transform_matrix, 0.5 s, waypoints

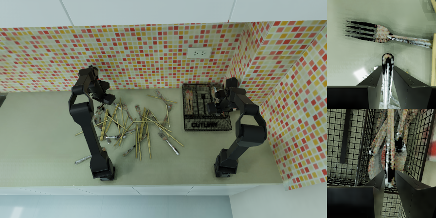R 320 -331 52, 26 -1 -97, 10 -99 4, 12. L 414 363 36, -2 -1 -100, -46 -89 2, 11. Camera -192 -15 896, 54 1 -84, -2 -100 -3
right matrix: 0.961 0.104 0.257 0.320 0.111 -0.994 -0.014 -0.331 0.254 0.042 -0.966 0.052; gripper: 0.012
left matrix: 0.889 -0.457 -0.024 0.414 -0.457 -0.889 -0.014 0.363 -0.015 0.024 -1.000 0.036; gripper: 0.011

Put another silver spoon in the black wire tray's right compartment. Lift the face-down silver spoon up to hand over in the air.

right matrix: 0.958 0.104 0.269 0.320 0.114 -0.993 -0.024 -0.331 0.264 0.053 -0.963 0.048; gripper: 0.022
left matrix: 0.991 -0.135 -0.021 0.383 -0.135 -0.991 -0.011 0.283 -0.019 0.013 -1.000 0.086; gripper: 0.000
